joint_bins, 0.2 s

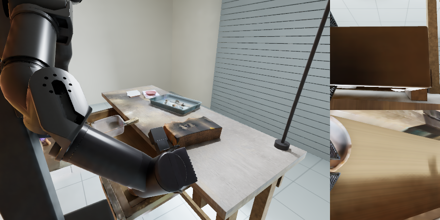R joints 5 -52 12 -62 -6 -37 82, 223 -361 -86, -14 69 -71, 99 10 -11, 17. L joints 48 18 -37 -82 125 -33 -69, 54 206 -107, 97 9 -20, 20 3 98, 73. Camera 60 -835 390, 42 82 -38, 89 -46 0

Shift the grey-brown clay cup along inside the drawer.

127 128 129 129 128 128 129 0 128 128 128 128 128 128 128 80
